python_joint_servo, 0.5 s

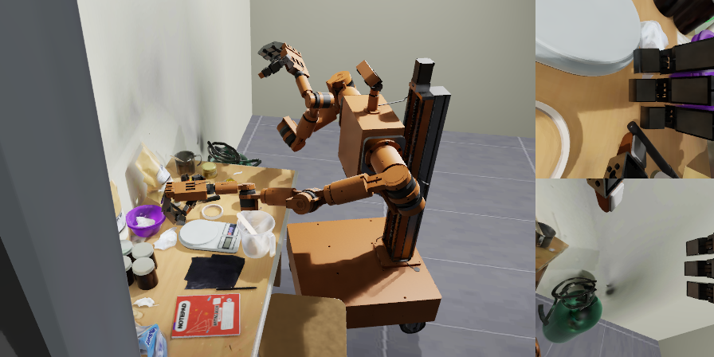R joints 158 -107 -122 -115 -107 91 31, 379 -403 416, 77 -3 -64, 33 87 36, 114, tips -129 -30 147, -227 -163 111, -203 -195 109, -175 -220 96. L joints -149 -110 -52 16 -90 37 -105, 772 79 6, -8 7 -99, 65 76 1, 12, tips -133 68 120, -120 92 114, -84 106 114, -63 131 101. Camera 580 1623 1223, -9 -82 -56, -99 10 0
right.servo_j([2.752, -1.862, -2.127, -1.999, -1.868, 1.584, 0.534])
right.gripper.move(0.114)
right.move_thumb(-0.129, -0.030, 0.147)
right.move_index(-0.227, -0.163, 0.111)
right.move_middle(-0.203, -0.195, 0.109)
right.move_ring(-0.175, -0.220, 0.096)
left.servo_j([-2.596, -1.925, -0.905, 0.271, -1.574, 0.649, -1.829])
left.gripper.move(0.012)
left.move_thumb(-0.133, 0.068, 0.120)
left.move_index(-0.120, 0.092, 0.114)
left.move_middle(-0.084, 0.106, 0.114)
left.move_ring(-0.063, 0.131, 0.101)

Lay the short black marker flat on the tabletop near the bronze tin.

right.move_index(-0.226, -0.162, 0.111)
right.move_middle(-0.203, -0.194, 0.109)
left.servo_j([-2.520, -1.891, -0.969, 0.477, -1.641, 0.642, -1.631])
left.gripper.move(0.011)
left.move_thumb(-0.133, 0.068, 0.121)
left.move_index(-0.120, 0.091, 0.114)
left.move_middle(-0.085, 0.107, 0.114)
left.move_ring(-0.062, 0.130, 0.101)
